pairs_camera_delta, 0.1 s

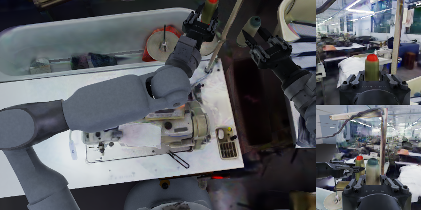R 249 -204 689, -45 -80 40, 89 -44 12, 35. L 153 -285 739, 42 -81 40, 91 40 -12, 35. Camera 1170, 0 -27 -96

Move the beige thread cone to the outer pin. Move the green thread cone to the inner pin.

R: position x=+0 y=+0 z=+0 grip=-35 | L: position x=-1 y=+9 z=+29 rotation rx=-0.2 ry=-0.3 rz=+0.1 grip=-35
